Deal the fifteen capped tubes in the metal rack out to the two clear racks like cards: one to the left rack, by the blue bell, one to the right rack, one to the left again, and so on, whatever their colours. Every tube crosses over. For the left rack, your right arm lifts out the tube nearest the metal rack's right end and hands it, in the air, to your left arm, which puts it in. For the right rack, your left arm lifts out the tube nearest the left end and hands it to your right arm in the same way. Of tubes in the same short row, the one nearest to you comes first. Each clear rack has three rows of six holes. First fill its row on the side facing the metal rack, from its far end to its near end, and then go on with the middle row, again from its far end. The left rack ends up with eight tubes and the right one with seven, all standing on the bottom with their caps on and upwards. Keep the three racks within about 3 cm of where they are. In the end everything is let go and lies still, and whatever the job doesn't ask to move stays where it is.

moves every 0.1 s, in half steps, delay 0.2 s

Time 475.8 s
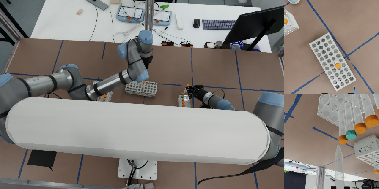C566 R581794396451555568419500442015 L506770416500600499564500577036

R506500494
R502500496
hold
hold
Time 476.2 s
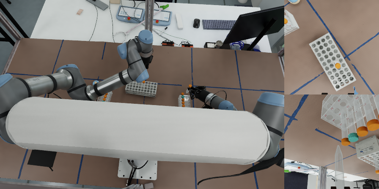C566 R583794395451555568419500442015 L506770416500600499564500577036

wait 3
R504510504498500504490 L496504500500492500500
R509522507496500506490 L490510499500482500500
R511524507494500506490 L490510499500482500500
R509530507496500504490 L486514497500478498500
R506536506 L484514495500474496500
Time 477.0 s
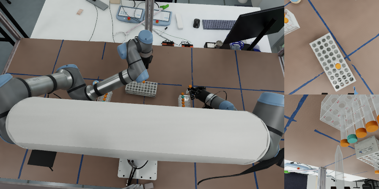C566 R583796395450555567419498442015 L506771416500600499561501579036

R504540504 L480518496495472490500
R502544502 L479518494493472486500
R500546500 L478518496491472483500
R500548500 L476518498491472481500
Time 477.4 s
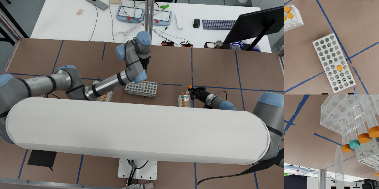C566 R584800395450555567419496442015 L504773415502600498552500585036

R500548500 L476518498491472481500
R500548500 L476518498490472479500
R500548500 L476518496490472479500
R498548500 L476518496490472479500
